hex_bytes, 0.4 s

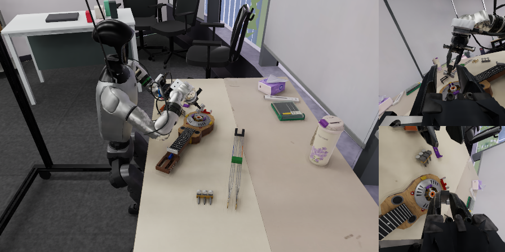R 15 619 1031, 17 70 70, 65 -61 45, 16. L -44 600 1092, 66 -37 -66, -54 38 -75, 36. Camera 768, 0 59 81, 100 0 0

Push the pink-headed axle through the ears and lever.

7FE92B8EA6DA87CB5BFFF7A26A86D9B317196BF8BA
